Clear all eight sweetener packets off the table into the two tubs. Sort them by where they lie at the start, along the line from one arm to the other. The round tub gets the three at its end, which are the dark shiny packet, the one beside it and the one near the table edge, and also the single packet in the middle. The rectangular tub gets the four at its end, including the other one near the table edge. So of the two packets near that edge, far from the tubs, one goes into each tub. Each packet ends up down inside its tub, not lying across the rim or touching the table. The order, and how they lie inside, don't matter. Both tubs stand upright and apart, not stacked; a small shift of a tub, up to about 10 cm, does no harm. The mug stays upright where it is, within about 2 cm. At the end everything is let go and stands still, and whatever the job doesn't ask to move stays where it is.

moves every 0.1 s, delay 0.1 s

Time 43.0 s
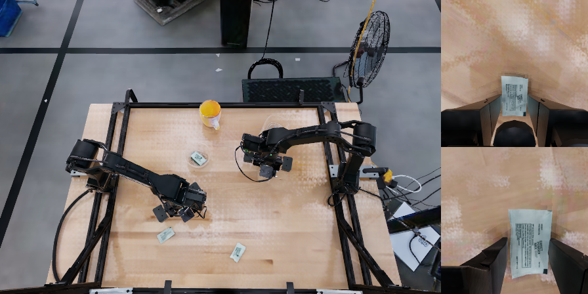C566 R543757345500600499403500524031 L460757305500600498582501557031

R501472500500500499495 L504471520501500500495
R502463507500505500506 L509463532501500500495
R506463515500509500500 L511463538501501500506
R511466530500515500500 L513466544
R514468541500519500500 L513468546
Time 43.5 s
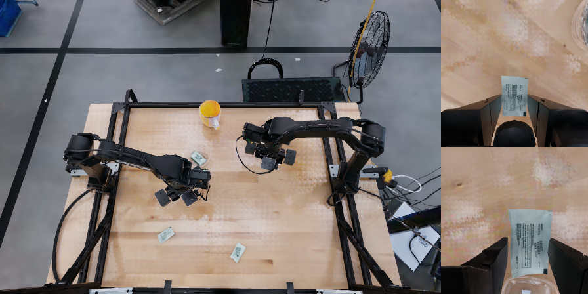C566 R544743349500600499405501532031 L464743318500600500582500557031

R515469546500519500500 L513469546
R515468546500518500500 L513468546
R509481527500511500500 L508481528
R503494509500504500500 L503494509
hold
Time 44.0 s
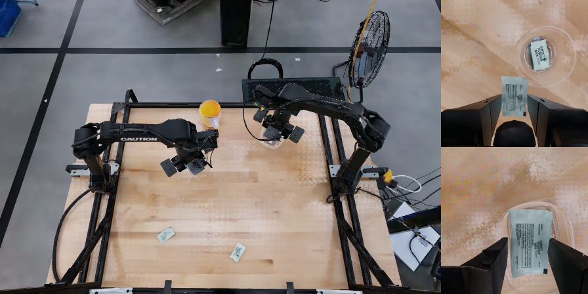C566 R550730367500600499417500555031 L469730337500600500582500557031

hold
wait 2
R501504503 L501503505
R503507507 L503506510
R503509510 L504508512
R503509510 L504508512
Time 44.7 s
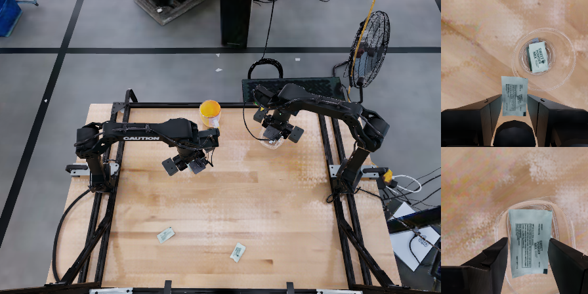C566 R550732369500600499417500556031 L470732340500600500582500557031

R503509510 L504507512
R503509509 L504508512501500500500
R502509509 L504508512
R502509509 L503508512
R502506506 L502506509
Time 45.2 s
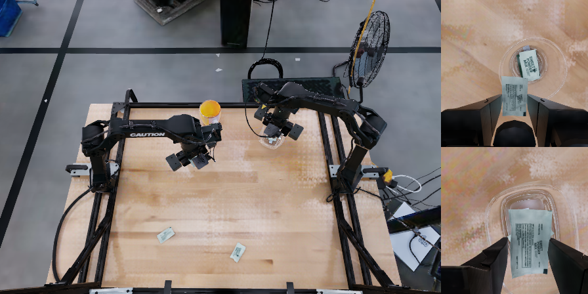C566 R551737374500600499417500556031 L472736345500600501582500557031

R503506507 L503505508
R502507508 L504506510
R503509510 L504508512
R503509510 L504508513
R502508508 L503507511
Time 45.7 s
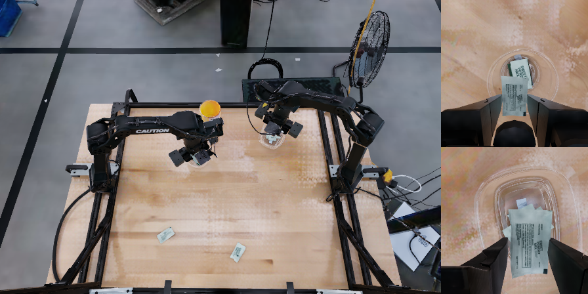C566 R553740378500600499417500556031 L474739351500600501582500557031

R501510504 L502509507
R501512502 L501513503
R501514502 L500515502
R500514502 L500516502
R500514502 L501515502
